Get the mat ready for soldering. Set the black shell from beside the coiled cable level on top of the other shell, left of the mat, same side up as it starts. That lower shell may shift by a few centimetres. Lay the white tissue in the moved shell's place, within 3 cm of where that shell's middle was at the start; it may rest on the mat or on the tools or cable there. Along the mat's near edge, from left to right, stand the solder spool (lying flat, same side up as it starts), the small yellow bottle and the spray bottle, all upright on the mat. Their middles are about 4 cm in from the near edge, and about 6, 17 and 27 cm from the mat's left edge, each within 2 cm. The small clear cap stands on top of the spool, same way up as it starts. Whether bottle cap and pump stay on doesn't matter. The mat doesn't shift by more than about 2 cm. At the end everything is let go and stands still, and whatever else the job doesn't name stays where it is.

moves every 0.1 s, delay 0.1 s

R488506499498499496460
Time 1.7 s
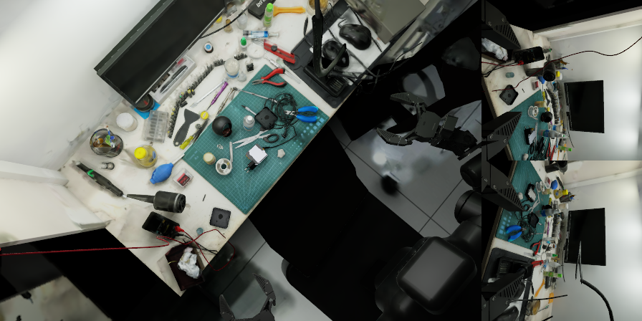C585 R606808319413528540541500591108e703824230 L495809193447527580584503555108e597827107

R476513498497498492460
R466511496498496491460e493503557
R464512495497496490460e485502563
R465513496497496490460
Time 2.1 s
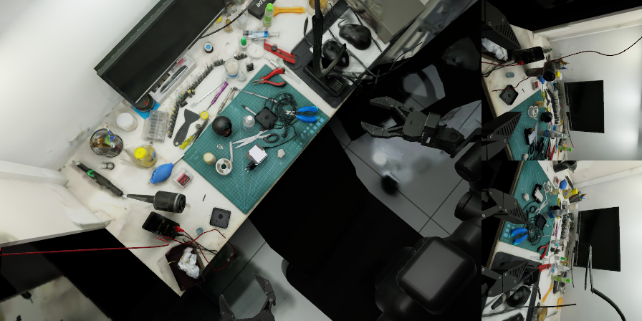C585 R597814318416541537540500592066e701826244 L495809193447527580584503555108e597827107

R477503499499497495467
R477504498498497495480
R472512498497497491492e466497545
R463511497497496491500e475484557
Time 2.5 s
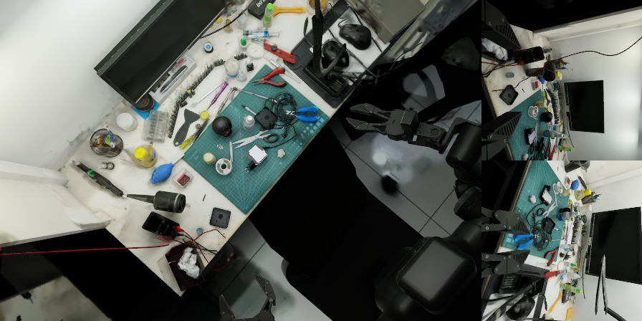C585 R587820317421552532537500593029e690827262 L495809193447527580584503555108e597827107

R479505501498497495500
R480508501497498494500
R472514500497498491500
R466515500496496489500e471476543
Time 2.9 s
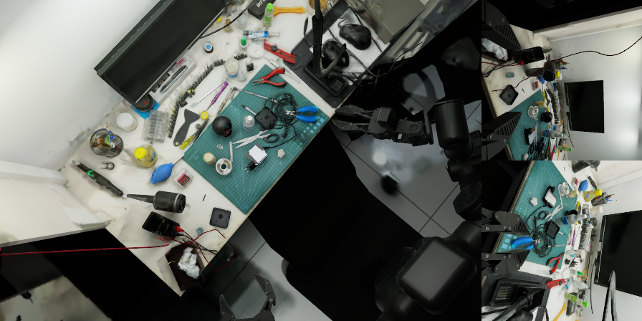C585 R577824317426561527534500594028e682822278 L495809193447527580584503555108e597827107

R479508500498497493500e489479530
R479508503498502497500
R473515504496507498500
R466517500494507499500e479497508
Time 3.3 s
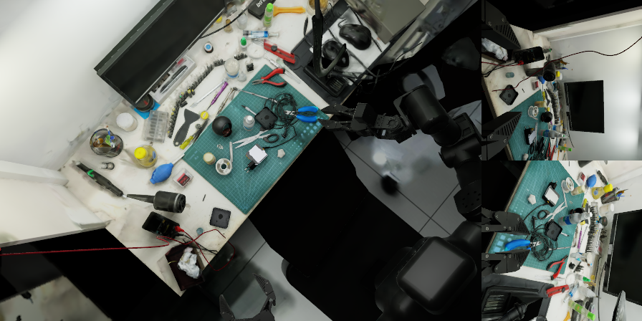C585 R567829319432568526536500593028e674816288 L495809193447527580584503555108e597827107

R479509499497503500500e496490511
R483511503498505499500
R475515508497509500500
R466518504495510501500e474503498
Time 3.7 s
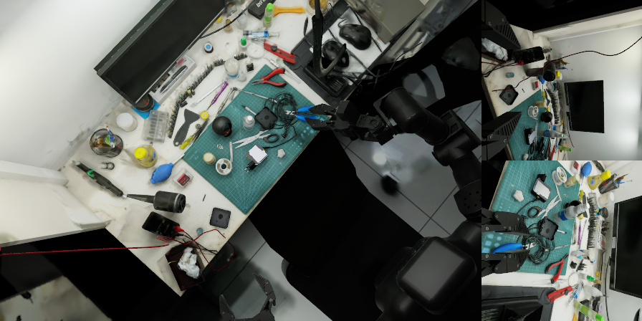C585 R557834320435570529545505589028e668815290 L495809193447527580584503555108e597827107

R480510502497506500500e487497503
R481510503497505499500
R474513508496509500500
R469515505496509501500
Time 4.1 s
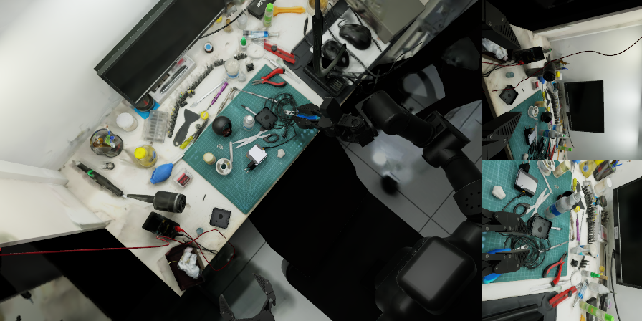C585 R547839323438571533555510583028e660816289 L495809193447527580584503555108e597827107

R479510501497506501500
R484507501498505500500
R484507504498505500500
R484507502498504501500
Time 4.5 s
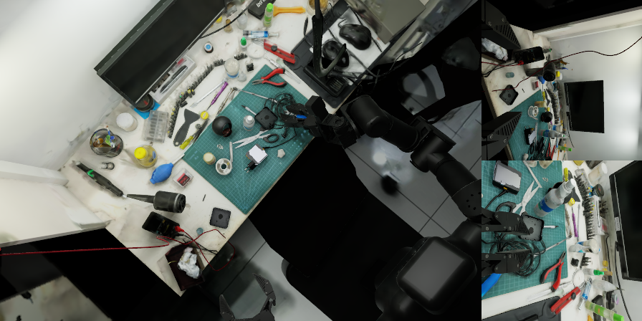C585 R539843325441572536563513577028e651818286 L495809193447527580584503555108e597827107

R487506502498504501500
R490505501498503500500
R492504501
R493503501499502500500
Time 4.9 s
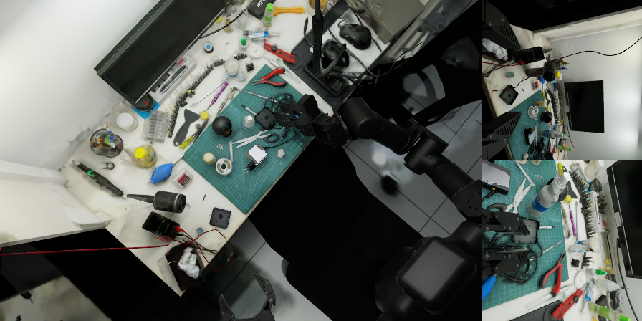C585 R534846326442573537567516573028e646818284 L495809193447527580584503555108e597827107

R493503500499502500500
R493503501499502500500
R493503501499502500500
R495502500
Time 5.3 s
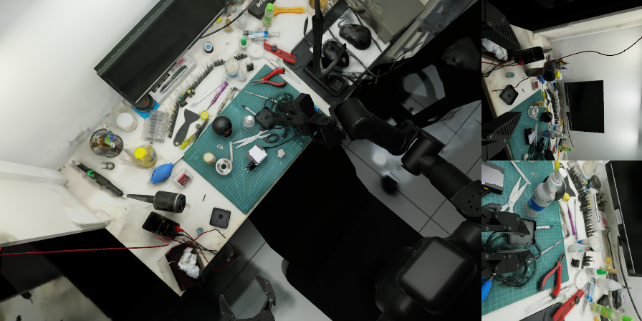C585 R532847327443573538569517571028e643818284 L495809193447527580584503555108e597827107

R497501500
R499500500
hold
hold
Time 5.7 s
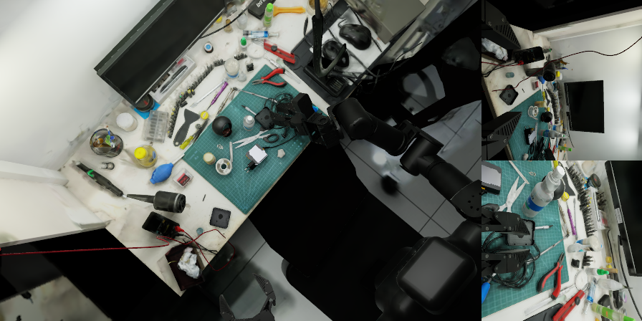C585 R531847327444573538569517570028e642818283 L495809193447527580584503555108e597827107

R497506502501502500500
R495510505501503500500
R496513504500503499500
R498508503
R498506501
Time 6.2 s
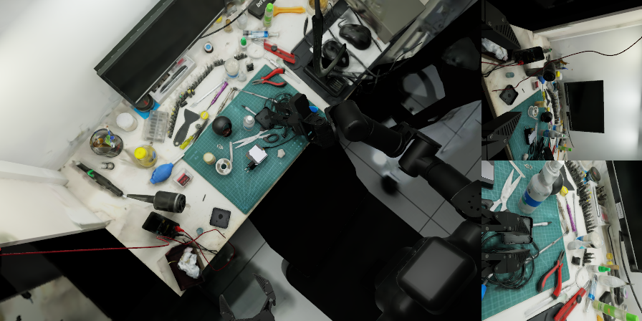C585 R530851329446573541572516568028e641818282 L495809193447527580584503555108e597827107

R498506501
R499508501e503497505
R500508501e504497506
R501507503
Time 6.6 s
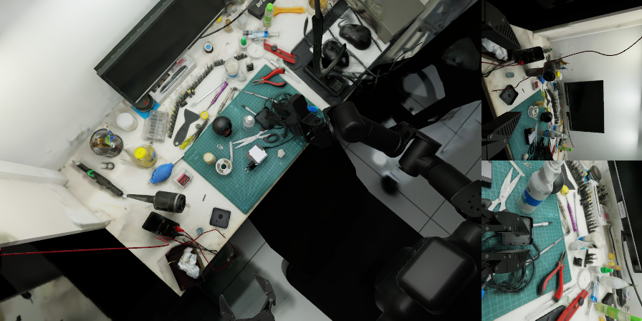C585 R529853329445573541572516567028e641818283 L495809193447527580584503555108e597827107

R499507503
R500505503
R501502502
hold
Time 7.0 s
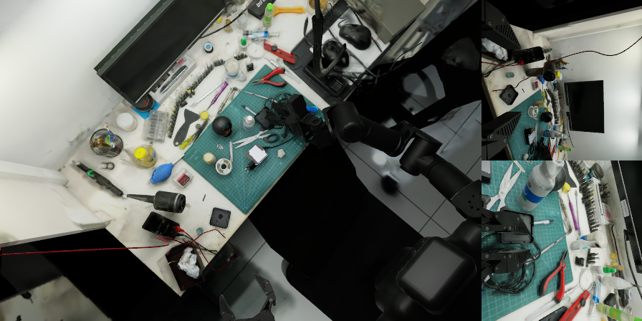C585 R529855330446573541572516567028e642817283 L495809193447527580584503555108e597827107

hold
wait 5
R500500500500500500472
R500500500500500500472
R500500500500500500481
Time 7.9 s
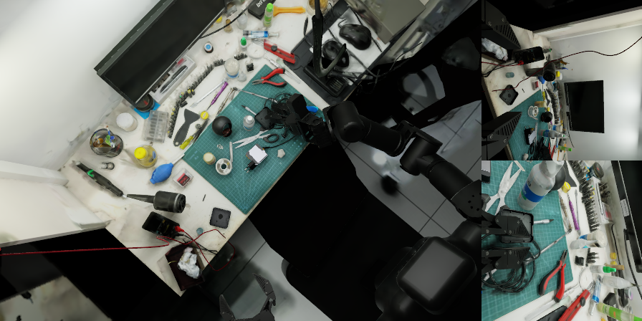C585 R529855330446573541572516567010e642817284 L495809193447527580584503555108e597827107

hold
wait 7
R505489494
R510477489
R511469474500496501499
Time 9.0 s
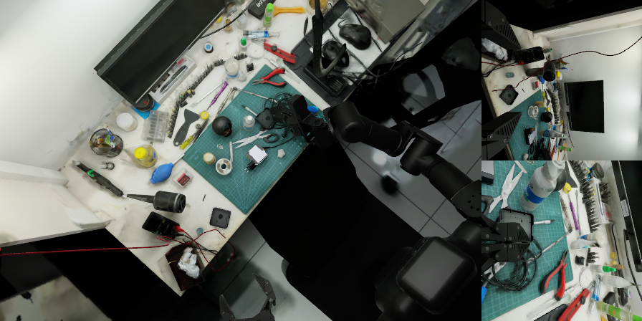C585 R530853328446574541572515567001e643818283 L495809193447527580584503555108e597827107

R513469462501493501499
R509480459502491501499
R504491463502491501499
R504497464502491500499
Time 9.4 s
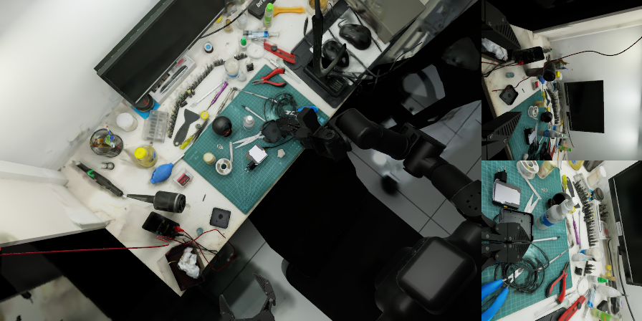C585 R534843314442572537565515574001e646820282 L495809193447527580584503555108e597827107

R502498475501494500499
R501499476501494500499
R500498468501492500499
R500499461501490500499
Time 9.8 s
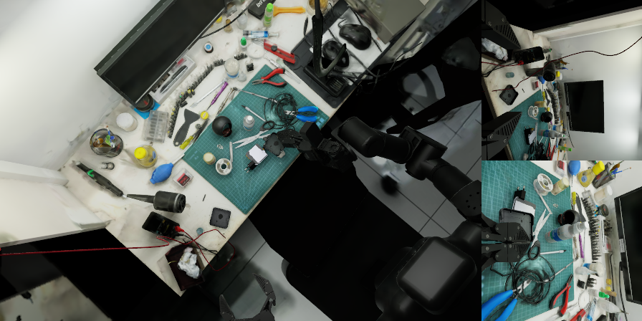C585 R535842303438572532557513581001e648822280 L495809193447527580584503555108e597827107

R500499475501493500499
R493499475501493500499
R487499470501491501499
R483497464502489501499
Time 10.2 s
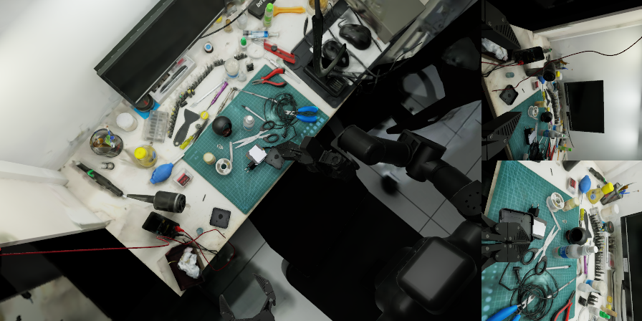C585 R533842291435571526548511587001e648822279 L495809193447527580584503555108e597827107

R490498478502493500499
R484498480501493501499
R476500479501492501499
R472499473501490500499e479489504
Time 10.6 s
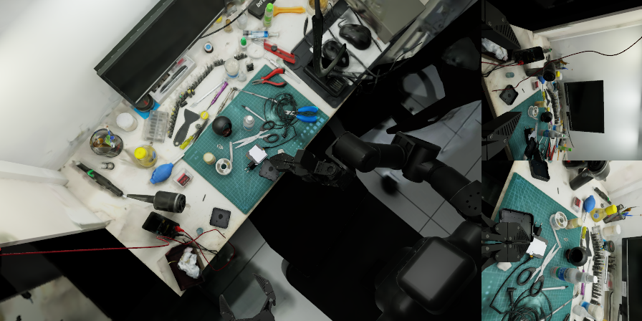C585 R527842282432570520537510592001e644822278 L495809193447527580584503555108e597827107

R482498483501494500499e486490507
R481498485502494501499
R476501479502492500499
R472500475502491500499
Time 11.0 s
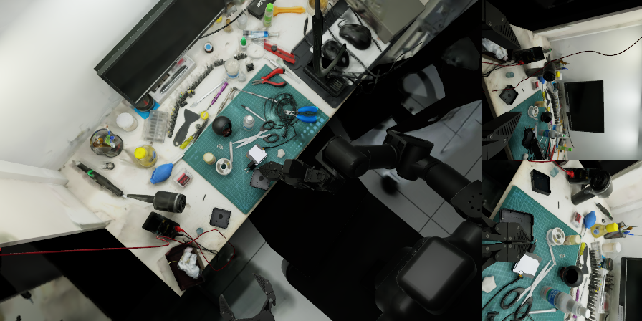C585 R518842274430570514527508596001e637818280 L495809193447527580584503555108e597827107

R481498483501494501499
R481498484501494500499
R475500479502492500499e480484504
R471498474502490501499e476481504
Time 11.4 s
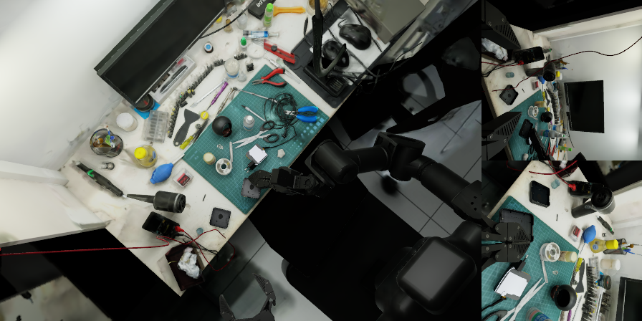C585 R509843266429570508517507598001e630815279 L495809193447527580584503555108e597827107

R482499485502494500499
R481498485502494500499
R475499479502492501499
R471498475502491501499
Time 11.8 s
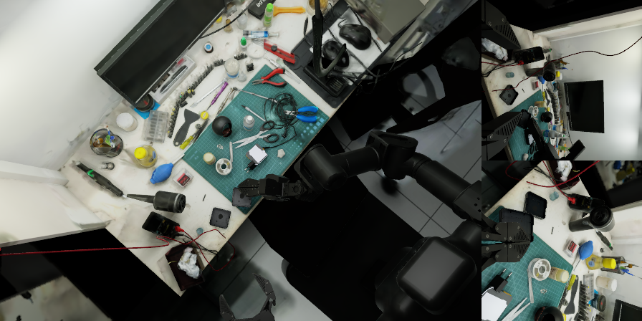C585 R500843258428569502506504600001e622809280 L495809193447527580584503555108e597827107

R482499484501494500499e484482502
R482499485501494500499e484481502
R476502482502492500499
R474501478502491501499
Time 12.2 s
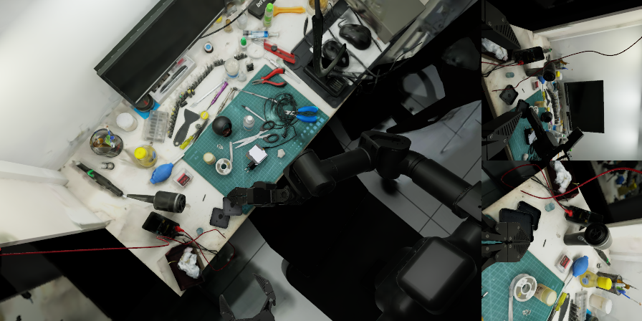C585 R491844251428569495495503600001e615802279 L495809193447527580584503555108e597827107

R482499483502494501499
R488506490502497500499
R491511491e492491497
R493512492500498500499e494492499
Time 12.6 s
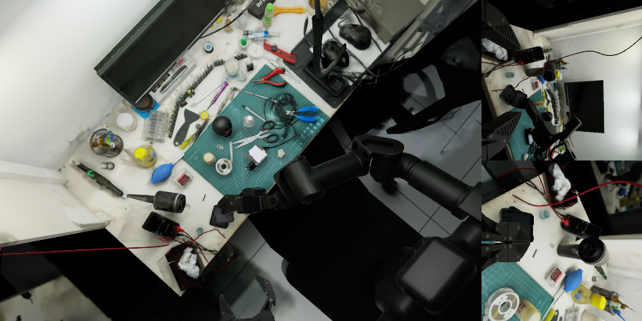C585 R484846245428569491488501599001e609798276 L495809193447527580584503555108e597827107

R495509496
R495507496501499500499
R496506494
R496504495500498500499
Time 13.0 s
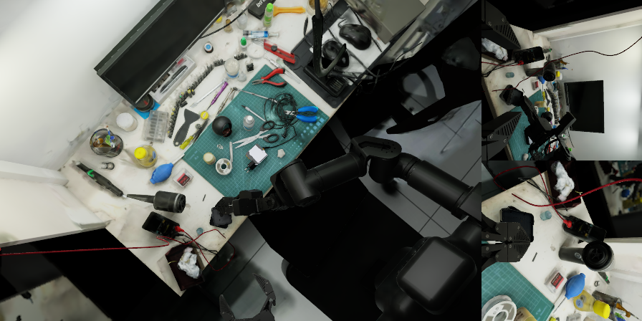C585 R482850243428569490486500599001e607796275 L495809193447527580584503555108e597827107

R497504495e496494500
R496504496
R497504497
R498502497
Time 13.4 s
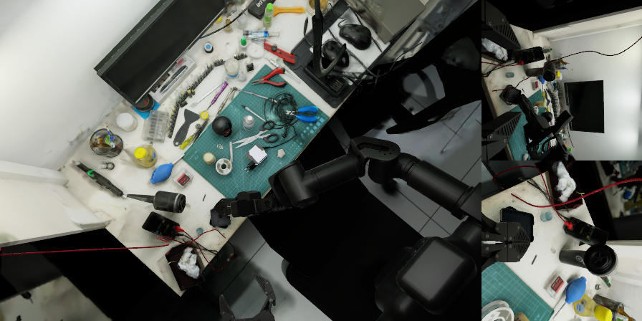C585 R481852242429569489485500599001e606795274 L495809193447527580584503555108e597827107

R499500496
R499499497
R499499497e499496502
R499499497
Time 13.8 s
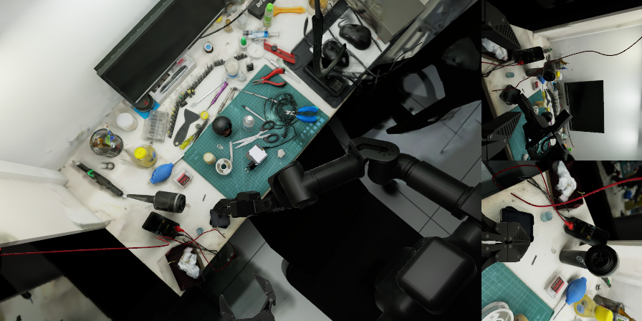C585 R481853241429569489485500599001e606795274 L495809193447527580584503555108e597827107

hold
hold
hold
hold
R500499500500500500540
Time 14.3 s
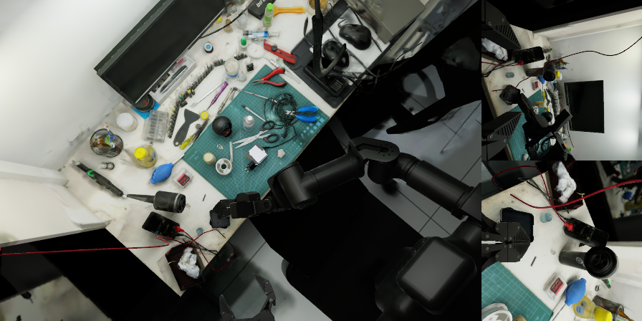C585 R480852241429569489484500599001e605794274 L495809193447527580584503555108e597827107

R500498500500499500540
R500497500500499500540
R500496500500500500527
R503485500500500500516
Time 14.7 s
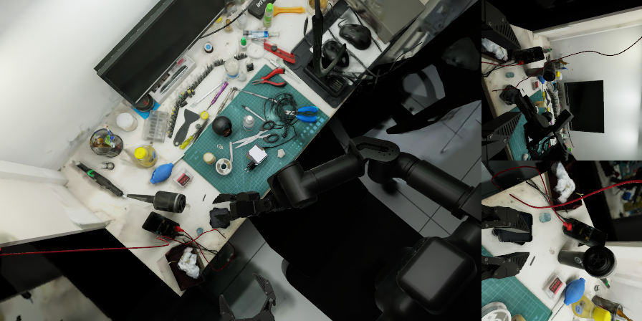C585 R480852241429569488484500599043e605794275 L495809193447527580584503555108e597827107

R505474501500500500507
R513474511500503501500e509492519
R522483519500506500500e518500523
R525492522501506499500
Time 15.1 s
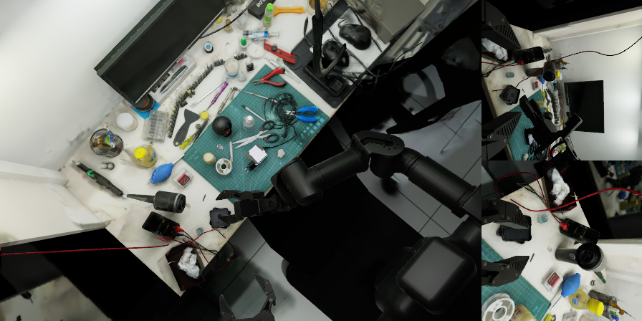C585 R485844244428569491488500599054e608792279 L495809193447527580584503555108e597827107

R525496519499506500500
R527501520499507500500
R527504521499507499500
R527503520499507500500
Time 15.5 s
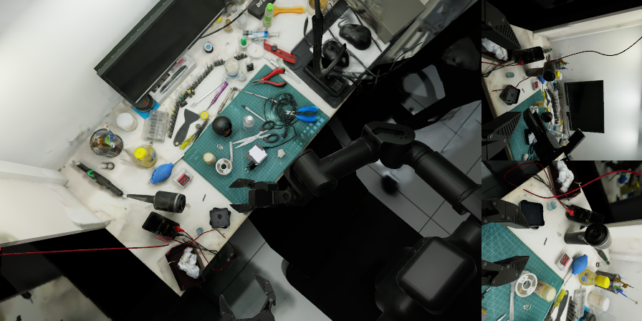C585 R495843254428570499498500600054e617796286 L495809193447527580584503555108e597827107

R527503522500507500500
R527505521499507499500
R527503521499507499500
R528503522499507500500
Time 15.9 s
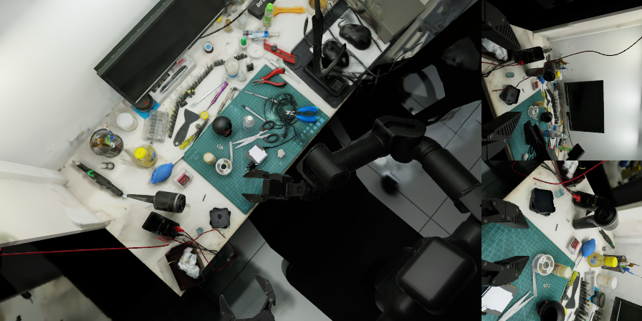C585 R506844263429570506509500600054e627800291 L495809193447527580584503555108e597827107

R526503521499507500500
R527504521499507499500
R527503521500507499500
R527503522500507500500e526511503
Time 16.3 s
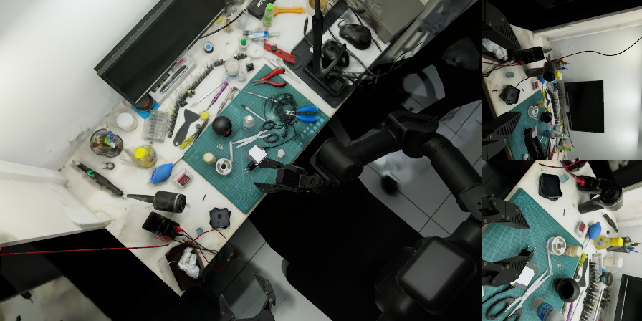C585 R517845272431571513519500598054e637802295 L495809193447527580584503555108e597827107

R527503521499507500500e527511501
R528504522499508499500
R525503520499507499500
R515502512500504500500
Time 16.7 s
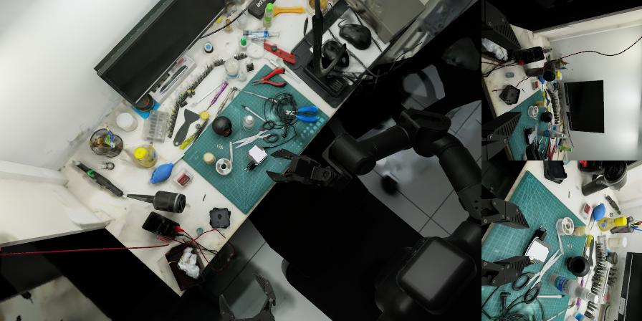C585 R528846281433572521529500596054e647805297 L495809193447527580584503555108e597827107

R513502510500503500500
R513501509500503500500
R513501511500504500500
R510501507499503500500
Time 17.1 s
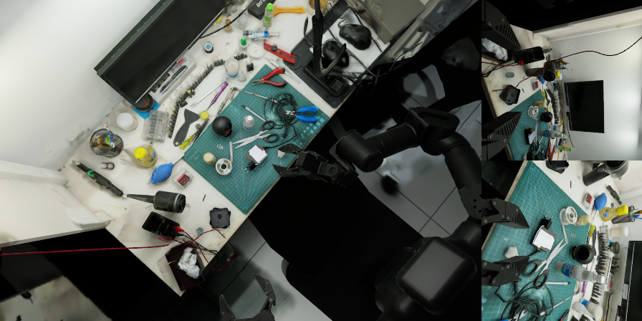C585 R534847286435572524534500594054e653805298 L495809193447527580584503555108e597827107

R509502506
R507501505500502500500
R506500504e505504498
R505500503
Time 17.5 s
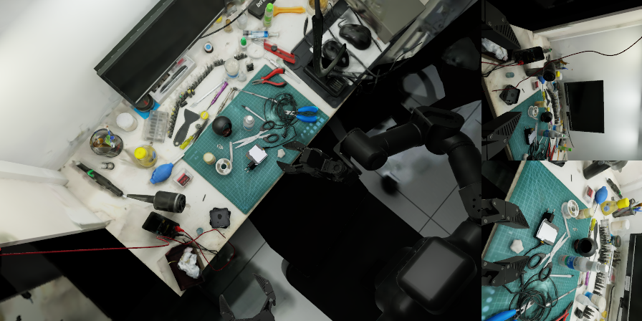C585 R537847289435572526537500593054e656805298 L495809193447527580584503555108e597827107

R505500504500502500500
R505501504
R503501501
hold
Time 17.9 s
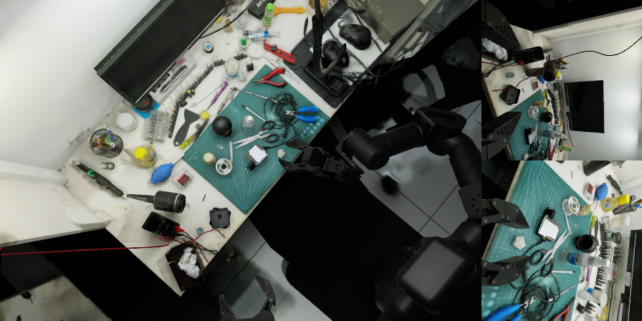C585 R539847290436572528539499592054e657806298 L495809193447527580584503555108e597827107

hold
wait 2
R497506501
R494512503
R494515502499501500500
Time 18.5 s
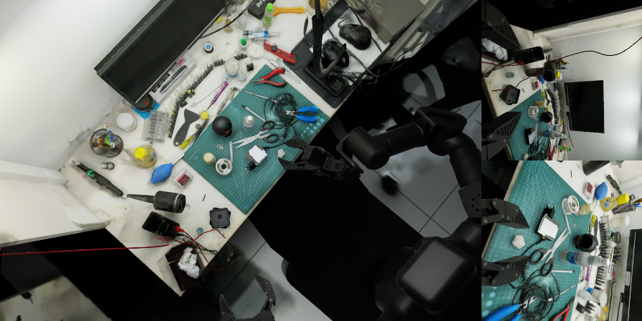C585 R538848291436571528539500592054e658806298 L495809193447527580584503555108e597827107

R497509499
R499508498
R498508498
R498510498
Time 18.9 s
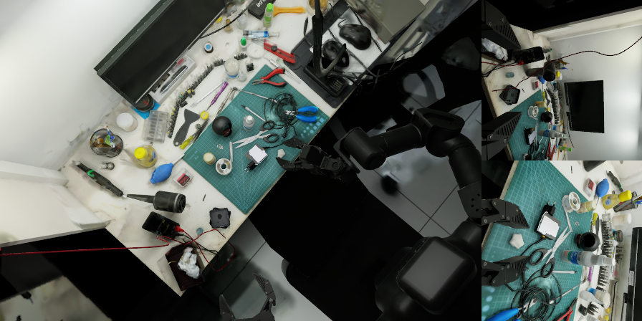C585 R537852292436571528540500592054e657807297 L495809193447527580584503555108e597827107

R498509498
R499509499
R499509499
R499507498
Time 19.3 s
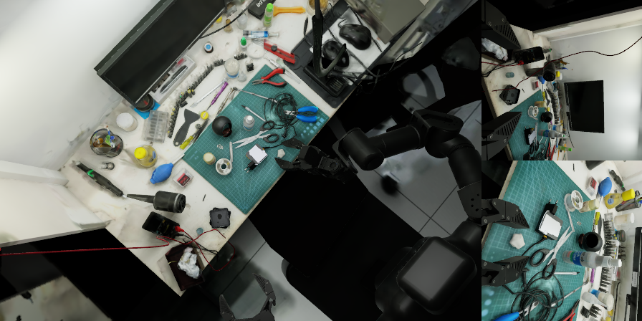C585 R536855292436571528540501592054e657808296 L495809193447527580584503555108e597827107

R499504498
R499502498
R500502498
R500501498
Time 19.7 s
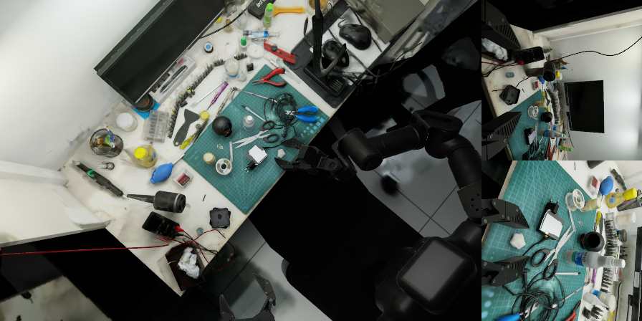C585 R536856292436572528540501592054e657809296 L495809193447527580584503555108e597827107

R500501498
R500501498
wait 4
R500500500500500500460
R500500500500500500460
R500500500500500500467
R500500500500500500485
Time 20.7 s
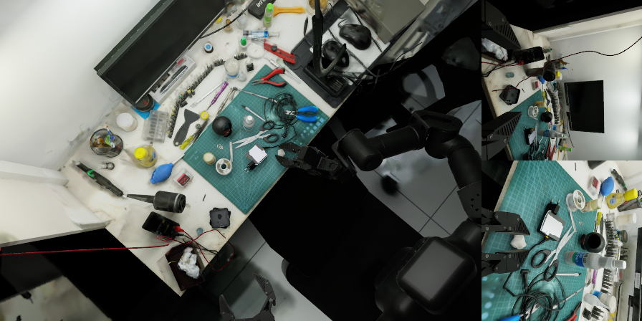C585 R536856292436572527540501592028e657809296 L495809193447527580584503555108e597827107

R500500500500500500484
R500500500500500500484
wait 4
R499489503
R498478506
R492474521501502501490
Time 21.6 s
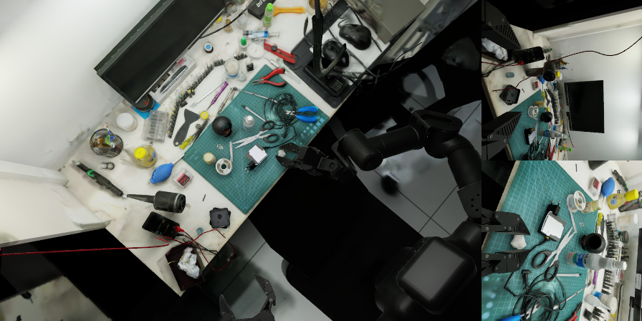C585 R536854291436572527540501592028e656808296 L495809193447527580584503555108e597827107

R490478533501504501490
R492485530500504500490
R491490531500505500490
R489495534500505500490
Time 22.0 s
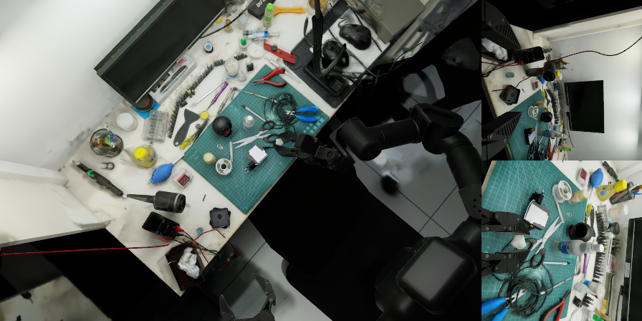C585 R533848302438572530544501590028e653804299 L495809193447527580584503555108e597827107

R490496532500505500490e490499499
R490498532501505501490e490501497
R490500530500505501490
R493502528500505500490
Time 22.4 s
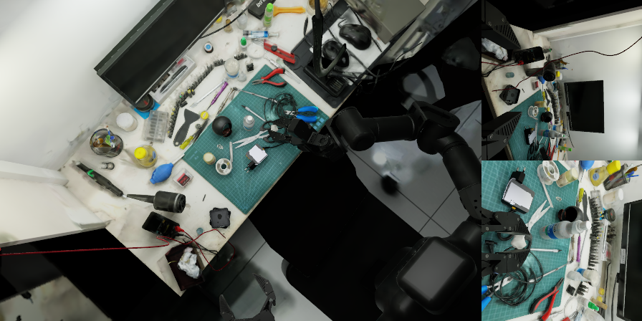C585 R529848314440572534549500587028e649803298 L495809193447527580584503555108e597827107

R494498519500503500490
R496504512
R497508510500501501490
R499511509
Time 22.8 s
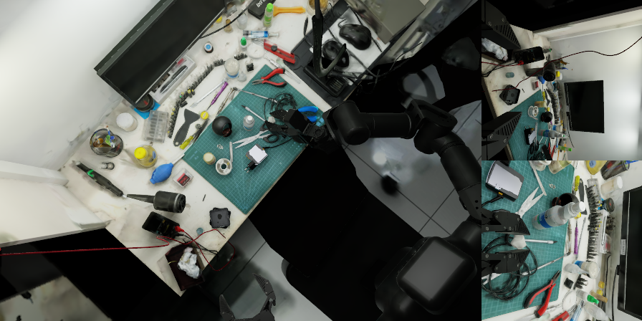C585 R527849321441572536552500585028e647803298 L495809193447527580584503555108e597827107

R499511506
R499508504
R499506504500501499490
R499506504
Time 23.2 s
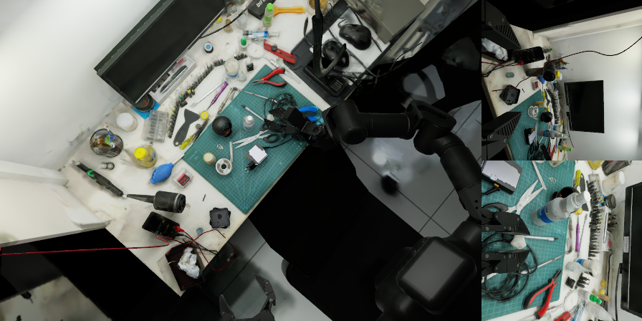C585 R526853323441572537553500585028e647803298 L495809193447527580584503555108e597827107

R499505504
R499504505
R499503504
R499501502
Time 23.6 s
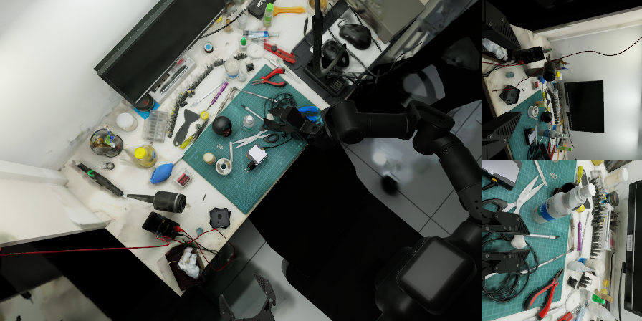C585 R526855324441572537553500585028e646804298 L495809193447527580584503555108e597827107

hold
hold
hold
R501501501500501500515
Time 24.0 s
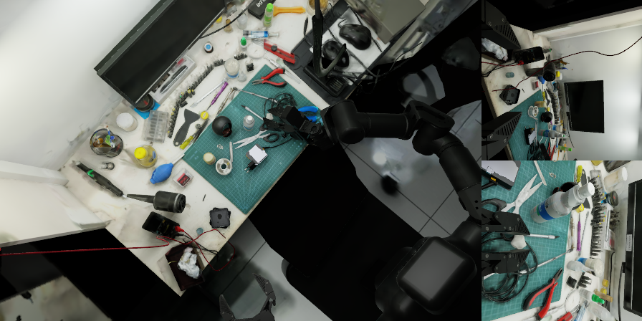C585 R526855325441572537553500585028e646803298 L495809193447527580584503555108e597827107

R501500501500501500515
R501500500500500500512
R500499499500500500505
R504489497
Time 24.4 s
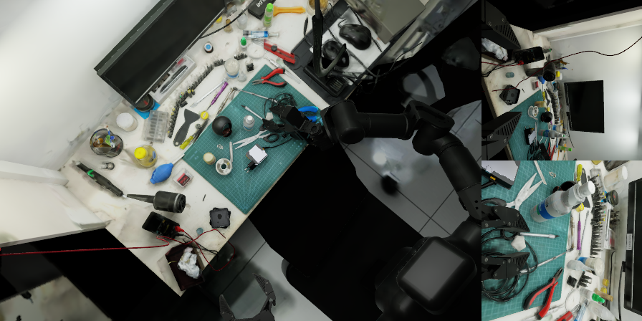C585 R526855325441572537554500584040e646803298 L495809193447527580584503555108e597827107

R508478494
R501467486501498503500
R493464478502496504500
R489474479502496503500
